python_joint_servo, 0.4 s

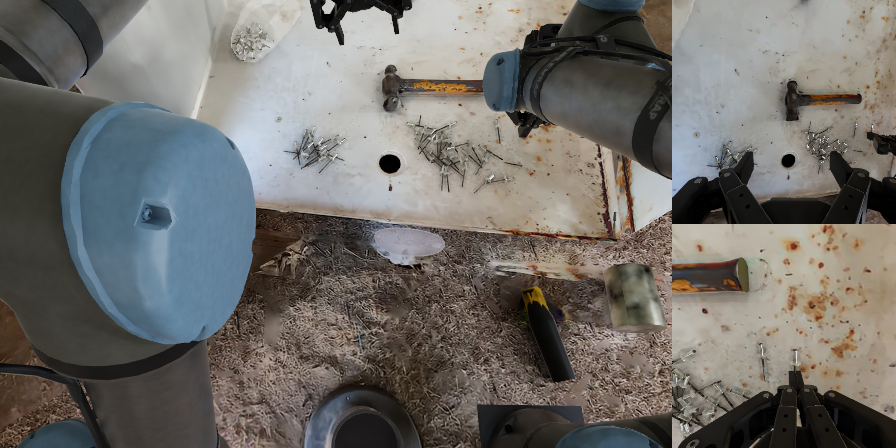R joints -83 -114 -106 -51 91 8, 578 -364 30, 0 0 -100, -1 -100 0, 2. L joints -103 -120 -72 -76 76 -13, 644 -51 201, 1 -26 -97, 0 -97 26, 88. Camera 76 -5 750, 38 1 -92, 1 -100 -1
right.servo_j([-1.440, -1.987, -1.857, -0.889, 1.588, 0.131])
right.gripper.move(0.002)
left.servo_j([-1.802, -2.093, -1.250, -1.330, 1.325, -0.235])
left.gripper.move(0.088)

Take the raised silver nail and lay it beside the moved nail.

right.servo_j([-1.440, -2.017, -1.865, -0.859, 1.589, 0.127])
right.gripper.move(0.000)
left.gripper.move(0.087)
